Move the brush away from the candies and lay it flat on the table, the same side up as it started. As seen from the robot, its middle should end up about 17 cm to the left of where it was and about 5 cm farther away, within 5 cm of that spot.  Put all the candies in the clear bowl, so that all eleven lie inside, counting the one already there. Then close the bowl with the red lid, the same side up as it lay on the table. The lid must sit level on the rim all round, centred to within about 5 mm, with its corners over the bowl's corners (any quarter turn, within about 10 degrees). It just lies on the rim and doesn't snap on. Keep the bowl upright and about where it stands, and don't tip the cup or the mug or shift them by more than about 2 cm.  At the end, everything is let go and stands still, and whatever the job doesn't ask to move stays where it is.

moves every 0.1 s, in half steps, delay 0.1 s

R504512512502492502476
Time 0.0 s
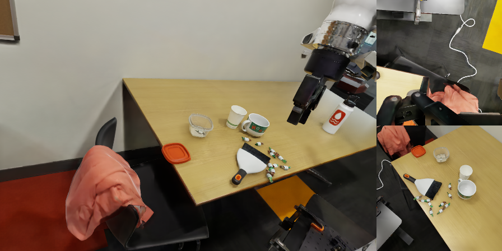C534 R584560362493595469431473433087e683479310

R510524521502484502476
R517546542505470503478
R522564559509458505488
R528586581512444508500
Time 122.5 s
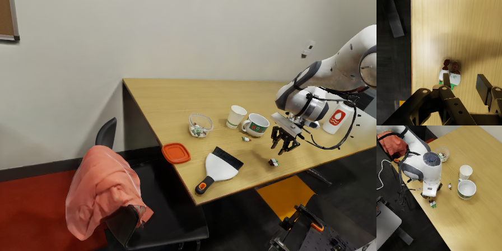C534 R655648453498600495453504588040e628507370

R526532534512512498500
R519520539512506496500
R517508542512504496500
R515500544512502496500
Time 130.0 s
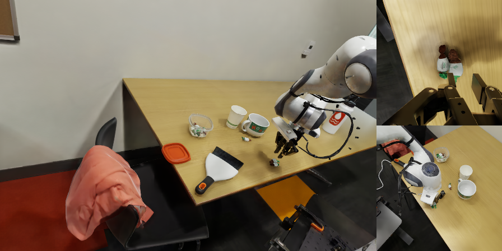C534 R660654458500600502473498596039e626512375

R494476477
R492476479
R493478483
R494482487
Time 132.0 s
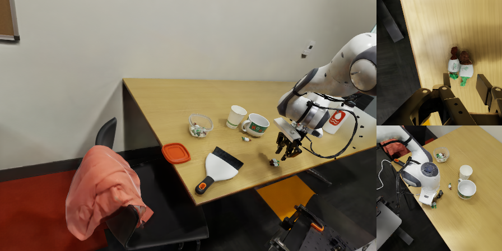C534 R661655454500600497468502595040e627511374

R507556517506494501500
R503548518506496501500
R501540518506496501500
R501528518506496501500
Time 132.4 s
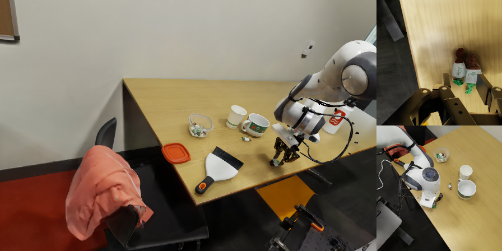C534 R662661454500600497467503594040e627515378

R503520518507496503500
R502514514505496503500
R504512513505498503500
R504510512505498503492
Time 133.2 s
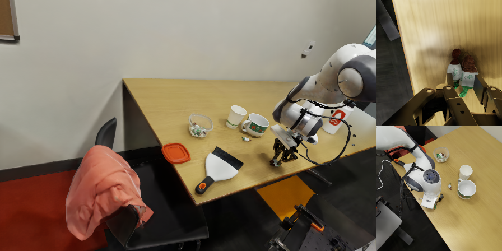C534 R662662456499600499466500594027e627517379

R501512496502500500494
R499510496500500500474
R501512492500500500478
R500510490498500500480
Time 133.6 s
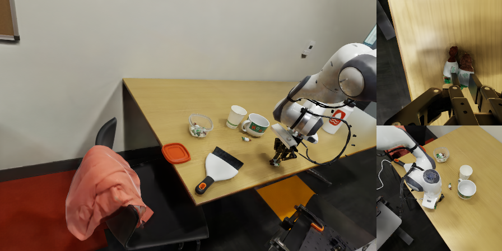C534 R662662458499600501466499594013e628517379

R500512486498500500488
R499512482
R499508482
R499508482
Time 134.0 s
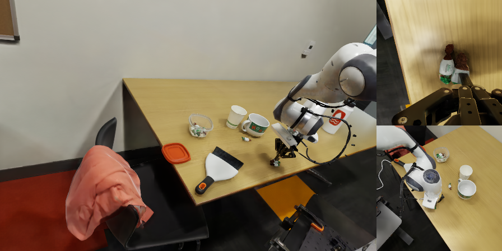C534 R662662458499600502466498594000e628516379

R499508482
R499508482
R499508482
R499508482
R499508482
R499508482
R499508482
R499508482
R499508482
R499508482
R499508482
R499508482
R499494482
R499480482
R499460482
R499440482
R499430484496500499540
R496422488496502501540
R492434489496504503538
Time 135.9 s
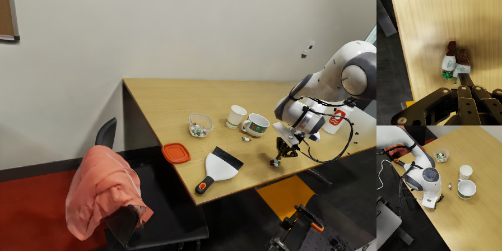C534 R663657458501600501464499593011e628514378

R492448487496504503528
R495462485496504503519
R498470486496504501511
R498472486
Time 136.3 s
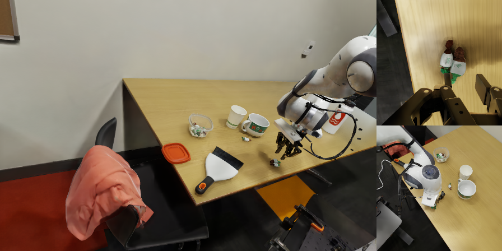C534 R663655458500600501464499593040e628512376

R496472488
R495474493
R495480495
R497488496
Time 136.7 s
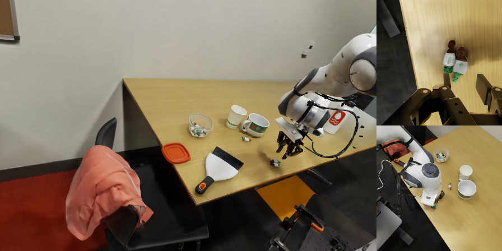C534 R662651456500600500466500594040e628510374

R500496498
hold
R502504502
R500504502
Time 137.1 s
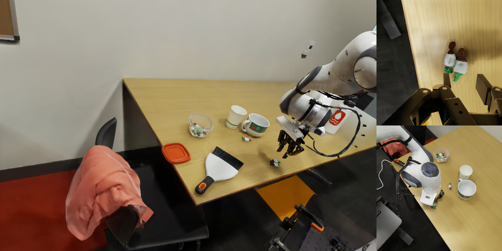C534 R662651456499600500466500594040e628509374

R501504504
R501504504
R501504504
R501504504
R501504504
R501504504
R500520500500518500500
R499534496500536500500
R500550498500534500500
R498560500502526500500
R499558506502514500500
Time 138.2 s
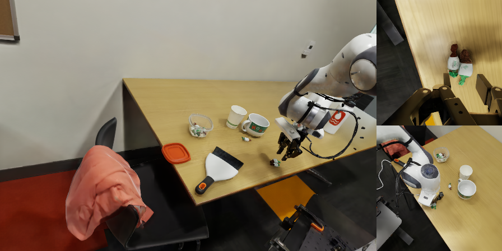C534 R662655453499600498479502598040e627512375

R502554514504508499500
R505546519504506501500
R506538521506504501500
R506528521506504501500
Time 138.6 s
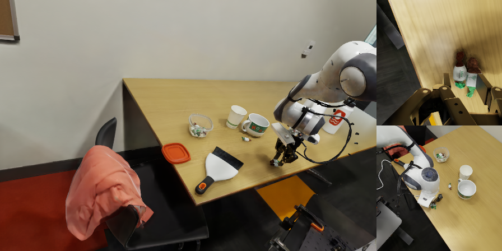C534 R662661453500600497482503598040e625516377

R503520520506502501500
R502518514
R502516512
R502514512506500501492
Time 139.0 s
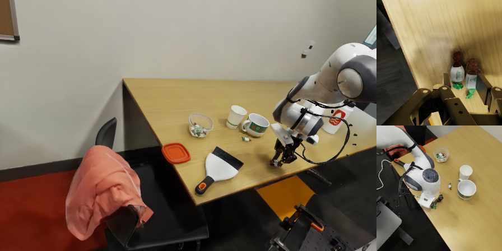C534 R662662454500600498483502598039e626517378

R502514512506500501492
R503514508504500501489
R506514499
R505512495498498500491
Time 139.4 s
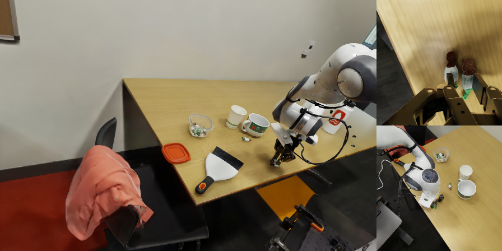C534 R661662456499600501484499599027e626517378

R505512493498498498494
R505512491498498498474
R504512489498498498478
R504512489498498498480
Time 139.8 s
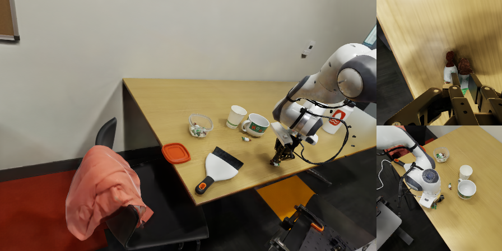C534 R661662457499600501484498599011e626517379

R506512485496498499489
R505512483496498499495
R505512483
R503510483
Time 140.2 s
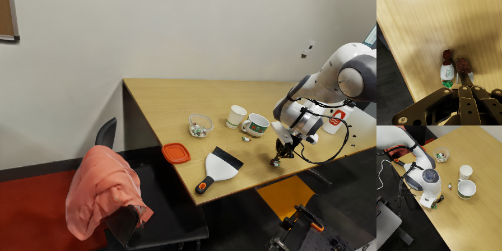C534 R662661457499600502484498599000e626516378

R503510483
R503510483
R503510483
R503510483
R503510483
R503510483
R503510483
R503510483
R503510483
R503510483
R503510483
R503510483
R503496483
R503482483
R503462483
R503442483
R501430484496498499540
R495426483496500501540
R490438479496502503538
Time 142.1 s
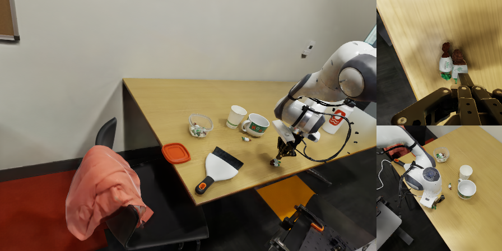C534 R663656459501600502482498598015e626515377

R490454477495502505529
R494466475494502503520
R496472474494502503511
R496474476
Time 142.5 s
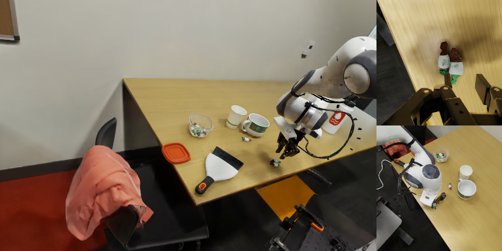C534 R663654458500600502482498598040e626512375

R494474479
R493474483
R494480489
R495488493
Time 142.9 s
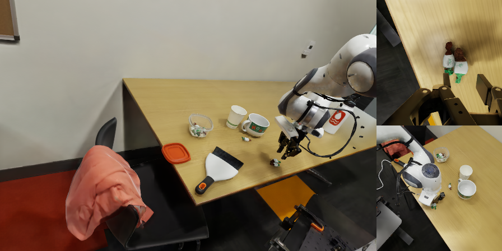C534 R662651456499600500482500598040e627511374

R499496496
hold
R502506502
R503506504
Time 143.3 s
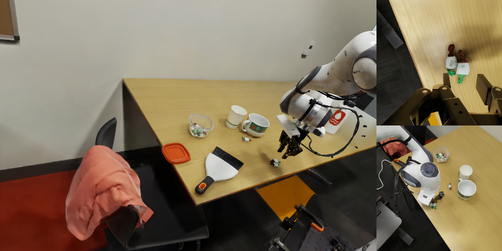C534 R662650455498600500483500599040e627509373

R503504506
R501504506
R501504506
R503504506
R501504506
R501504506
R503520506
R505536505
R505550505
R503560508
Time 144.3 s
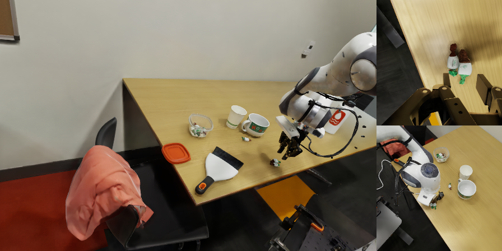C534 R662653454500600498483502598040e626511374

R504558512
R505552515
R503544516506498501500
R503536516506498501500
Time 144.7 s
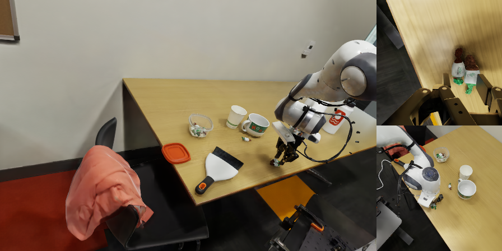C534 R662661453500600497484503599040e625516377

R501526516507498503500
R501518516507498503500
R502514510505498503500
R502510510505498503500
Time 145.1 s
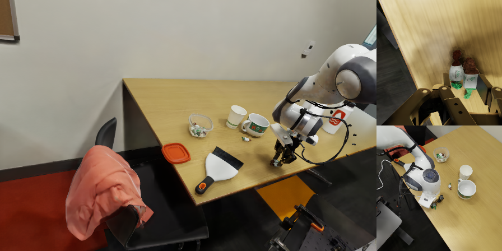C534 R662663454501600498484502599040e625518378

R502508510505498503492
R500506512505498503492
R502504510505498503489
R501504506504498501494
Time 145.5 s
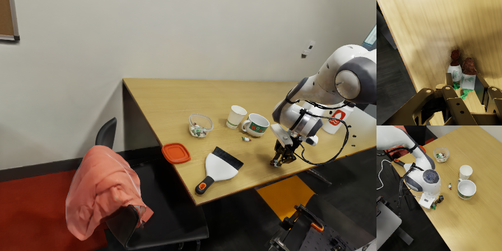C534 R663663455500600499483501599032e626518379

R500506500502498500490
R499508496500500500491
R498512490498500500474
R498512490498500500478
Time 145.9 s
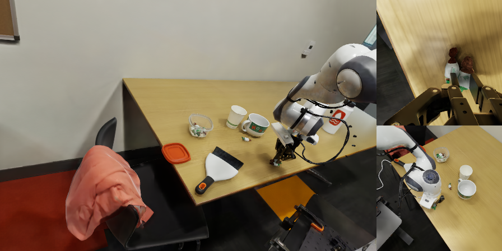C534 R663662457499600501483499598015e626517379

R498510488498500500480
R499512484496500501490
R499512480
R499508480
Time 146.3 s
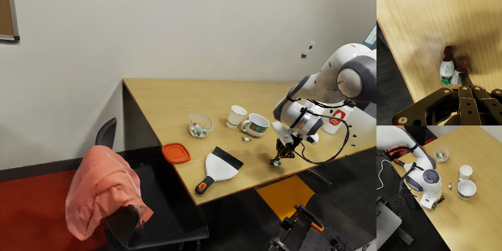C534 R663662458499600502483498598000e627517379

R499508480
R499508480
R499508480
R499508480
R499508480
R499508480
R499508480
R499508480
R499508480
R499508480
R499508480
R499508480
R499508480
R499494480
R499480480
R499460480
R499440480
R497430484496500501540
R494422489498502500540
R492434489498504502538
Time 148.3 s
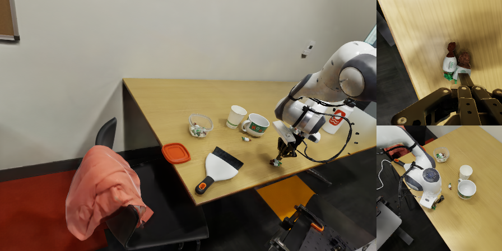C534 R664657457500600501481499598011e626515377

R492450487498504502529
R494462487496504503520
R498470486496504501511
R498472490
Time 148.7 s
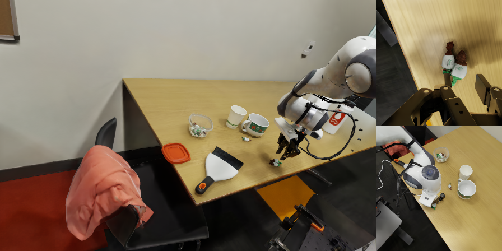C534 R663655457500600501481499598040e627512375

R496472490
R495474493
R493480495
R497488496
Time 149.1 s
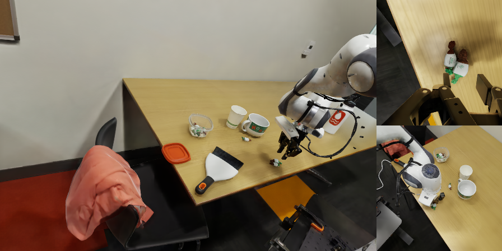C534 R663652456500600500482500598040e627511374

R500496498
hold
R502504502
R503504504
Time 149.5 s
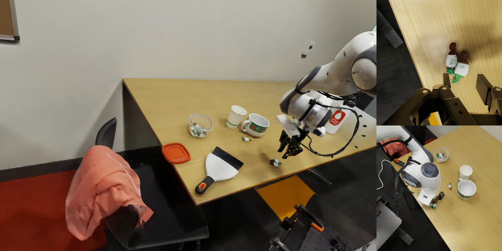C534 R662651455499600500483500599040e627510373

R501504504
R501504504
R501504504
R501504504
R501504504
R501504504
R504516513500522500500
R506530521500546500500
R506546523500542500500
R506560521502530500500
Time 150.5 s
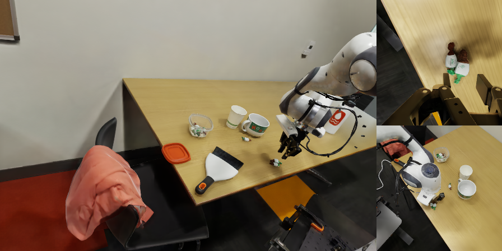C534 R663652456499600499497501600040e626512374

R503564518502516500500
R500560514502510502500
R501550516502506502500
R501540518
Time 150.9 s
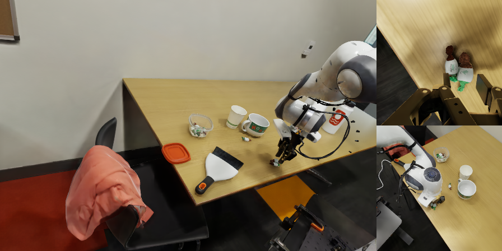C534 R663660455500600498503502600040e625517377

R501528520504502501500
R501520520506502501500
R499514518506502501500
R499510516506502501500
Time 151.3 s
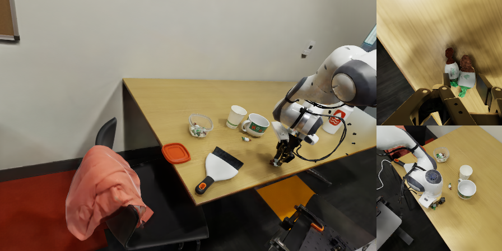C534 R663663456500600497503503600040e625520379

R501508516506502501492
R500506514506502501492
R500506514506502501489
R502508512504502501494
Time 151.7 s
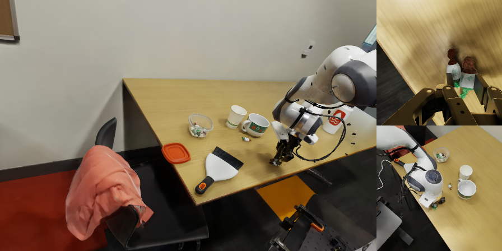C534 R663663457500600498503502600032e625520379

R502508510504502501490
R501512506502500502494
R498512502502500500474
R498512500502498500478
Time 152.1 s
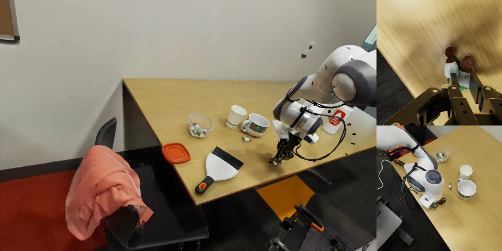C534 R663662459499600500505500600016e625519379

R498510498500498500480
R497512494500498500487
R498512490498498500493
R499508492
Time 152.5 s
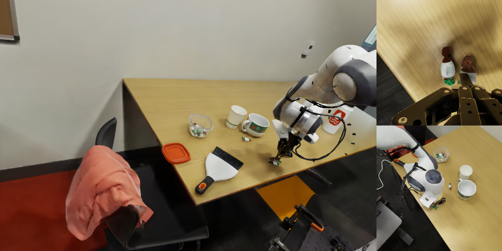C534 R663662459499600501505499600000e625519379

R499508492
R499508492
R499508492
R499508492
R499508492
R499508492
R499508492
R499508492
R499508492
R499508492
R499508492
R499508492
R499508492
R499508496
R498508500
R499508504
R500508510
R500508514
R499508518
R499508520
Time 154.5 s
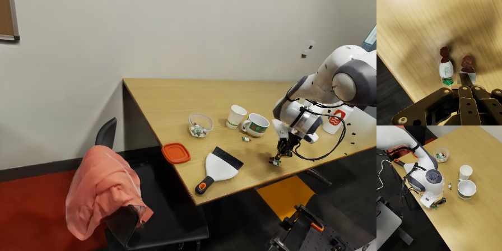C534 R663662460500600501504499600000e625520380

R501508518
R501508516
R502508512
R502508510
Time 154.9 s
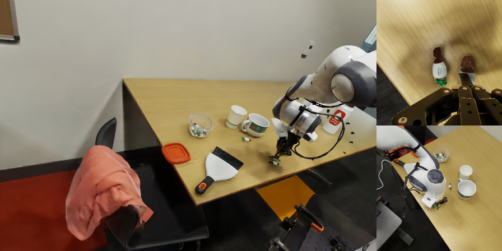C534 R663662462499600502504498600000e625521380

R503508506
R503498504
R502488502
R502474502
R502460502
R502448502496500499540
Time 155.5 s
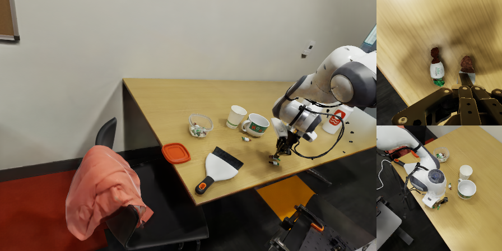C534 R663662463499600501503499600000e626521380

R502436502498502500540
R498434500498504500538
R495436497498504502529
R496444490496504501520
